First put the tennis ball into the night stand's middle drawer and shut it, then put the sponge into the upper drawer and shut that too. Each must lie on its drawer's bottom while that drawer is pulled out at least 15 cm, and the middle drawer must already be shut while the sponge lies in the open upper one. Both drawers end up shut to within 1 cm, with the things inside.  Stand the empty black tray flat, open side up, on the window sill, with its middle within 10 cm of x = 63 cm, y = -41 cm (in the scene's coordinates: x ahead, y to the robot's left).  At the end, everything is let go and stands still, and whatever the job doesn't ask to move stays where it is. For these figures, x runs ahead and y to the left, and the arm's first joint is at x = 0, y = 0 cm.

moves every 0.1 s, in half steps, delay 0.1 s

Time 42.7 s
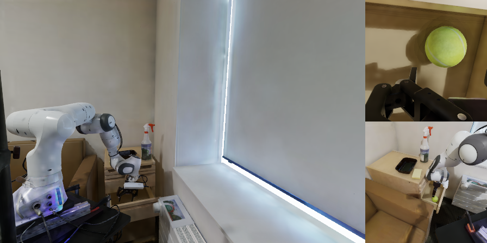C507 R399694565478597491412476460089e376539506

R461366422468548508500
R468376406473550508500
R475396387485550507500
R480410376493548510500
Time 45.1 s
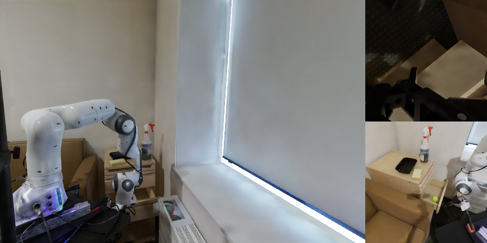C507 R397702524467587538411458517089e413535490

R488560522508506491500
R478538543507504493500e455538527
R469518559504500493500e446522534
R462506574506500494500
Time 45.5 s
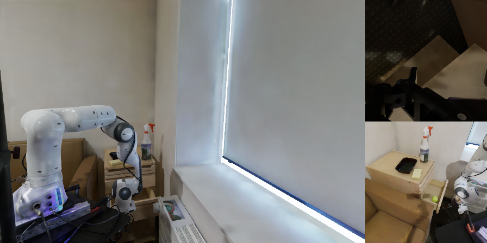C507 R396711527470585542411459520089e411544490

R458498584506500494500
R463494570506502497500
R461494576507504498500
R459496580507506498500e443508531
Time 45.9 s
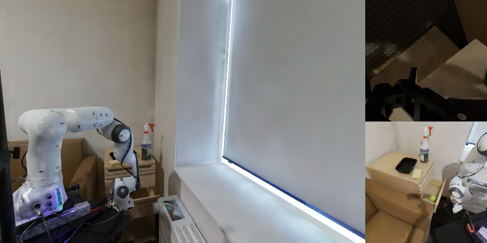C507 R392712537471584545410460518089e405547494

R462496572506506497500e444506530
R459496580508506497500
R455496587508506497500
R459496577508506497500
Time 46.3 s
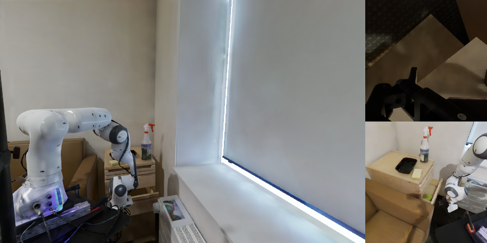C507 R388712548473583549411460519089e400549497

R457496583510506498500
R455496587510506498500e434518523
R459498577508506500500e435516521
R461496576507504498500
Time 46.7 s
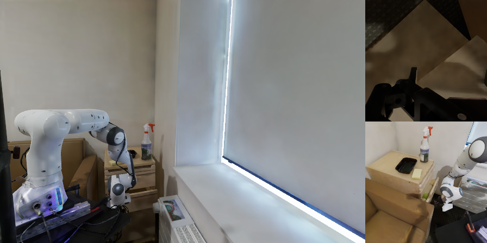C507 R384712558475581554411459521089e394552499

R463496570507504498500
R470496554
R474498547
R477498542
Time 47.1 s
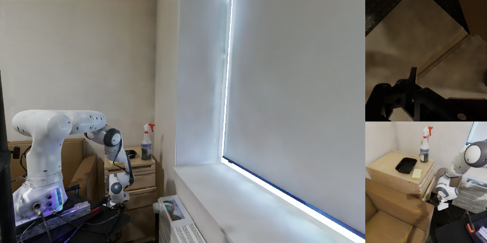C507 R380712568476579557412458521089e388555500

R480498533e452506512
R479496530e451504514
R479496530
R478494529
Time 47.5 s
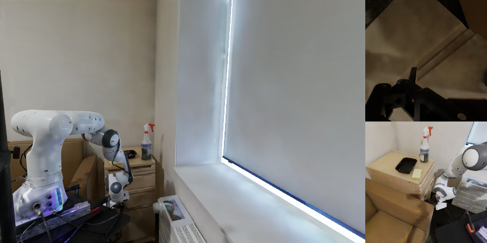C507 R379712571476578557412458521089e385556501

R479494527
R479494527
R481494526
R482494522e458500509
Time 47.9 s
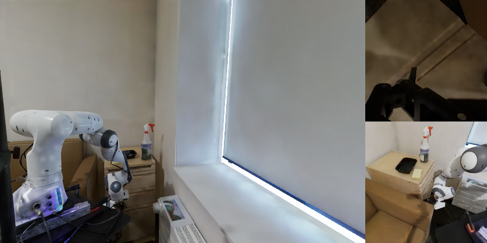C507 R377712574477578557412458522089e382557501

R482494522e461498509
R481492520
R479490522
R479488522
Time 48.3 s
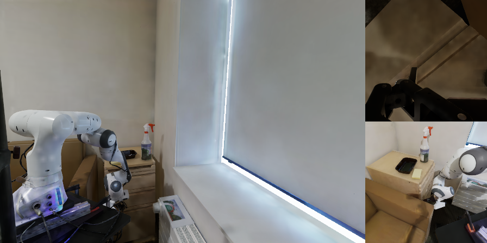C507 R378713574478580556412459523089e380558501

R479488522
R479488522
R479488522
R479488522
R486484495
R494480469
R489450451506490494500
R486416434507482490500
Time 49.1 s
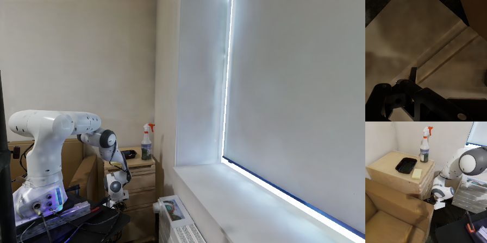C507 R377713573477579557412459523089e380557502

R477378443510476484500
R471348455509472481500e478316534
R464330463511470480500e458306529
R471362467507476484500
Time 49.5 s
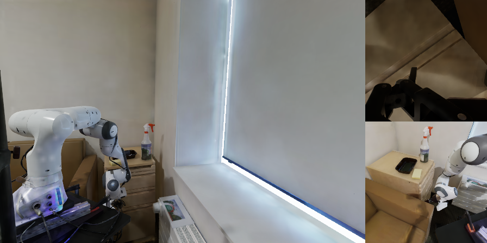C507 R375704568476577559408462512089e381545504

R467364463507476481500
R465382475507478484500
R463392490507480484500
R466420515507486487500e431424503
